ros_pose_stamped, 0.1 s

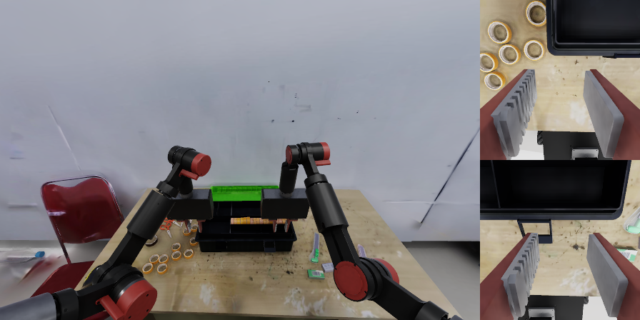R 559 -130 156, 8 0 -100, -1 -100 0, 32. L 559 161 160, 8 0 -100, -1 -100 0, 30. Base. Head 0 30. Camera 98 -1 682, 87 1 -49, 0 -100 -2
right_pose: {position: {x: 0.5592, y: -0.1300, z: 0.1562}, orientation: {x: -0.999, y: 0.004, z: -0.039, w: 0.000}}
right_gripper: {position: 0.0322}
left_pose: {position: {x: 0.5587, y: 0.1607, z: 0.1598}, orientation: {x: 0.999, y: -0.003, z: 0.042, w: 0.000}}
left_gripper: {position: 0.0305}
base: {forward: 0.0000, left: 0.0000, turn_left: 0.000}
head: {pan: 0.000, tilt: 0.524}

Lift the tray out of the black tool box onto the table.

right_pose: {position: {x: 0.5592, y: -0.1299, z: 0.1561}, orientation: {x: -0.999, y: 0.004, z: -0.039, w: 0.000}}
right_gripper: {position: 0.0304}
left_pose: {position: {x: 0.5587, y: 0.1606, z: 0.1599}, orientation: {x: 0.999, y: -0.003, z: 0.042, w: 0.000}}
left_gripper: {position: 0.0299}
base: {forward: 0.0095, left: -0.0036, turn_left: 0.000}
